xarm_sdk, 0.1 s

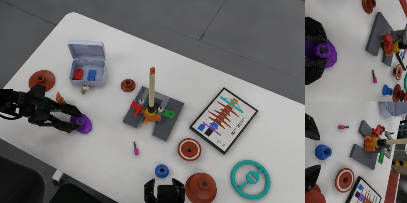R 336 -150 71, 67 38 -64, 50 -87 0, 52. L 385 204 17, 38 -66 -64, -87 -49 0, 30. Camera 157 -213 954, 40 22 -89, 49 -87 0
right.set_servo_cartesian([336.0, -149.9, 71.4, -179.7, -50.2, 29.6])
right.set_gripper_position(462)
left.set_servo_cartesian([384.5, 203.8, 16.7, -179.6, -50.1, -60.7])
left.set_gripper_position(265)

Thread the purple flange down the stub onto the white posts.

right.set_servo_cartesian([336.1, -150.0, 71.5, -179.7, -50.2, 29.5])
right.set_gripper_position(464)
left.set_servo_cartesian([385.8, 204.3, 18.9, -179.5, -50.1, -60.8])
left.set_gripper_position(155)
